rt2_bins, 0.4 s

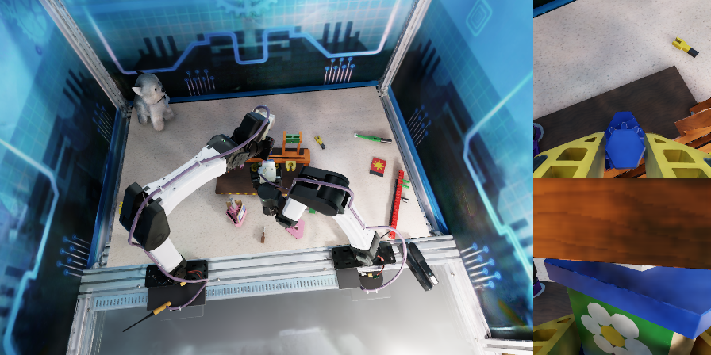R 345 -11 77, 100 5 -9, 5 -100 1, 54. L 348 -13 217, 62 -35 -71, -50 -87 0, 22. Camera -185 9 982, 46 -2 -89, -9 -100 -2

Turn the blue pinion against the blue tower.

0 127 128 131 128 128 128 218 128 128 128 129 128 128 255
